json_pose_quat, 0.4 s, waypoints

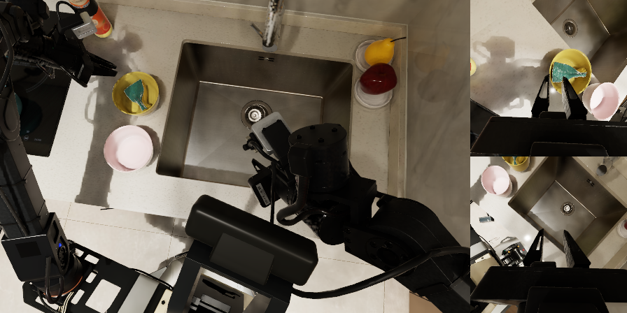R 334 6 227, 36 49 -79, 81 -59 0, 33. L 426 429 90, 38 -52 -77, -58 -78 24, 20. Camera 231 21 677, 19 8 -98, 39 -92 0
{"right": {"position": [0.334, 0.006, 0.227], "rotation": [0.144, -0.844, -0.430, -0.286], "gripper": 0.033}, "left": {"position": [0.426, 0.429, 0.090], "rotation": [0.210, 0.904, -0.256, 0.270], "gripper": 0.020}}

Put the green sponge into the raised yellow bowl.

{"right": {"gripper": 0.034}, "left": {"position": [0.421, 0.438, 0.117], "rotation": [0.202, 0.905, -0.253, 0.277]}}
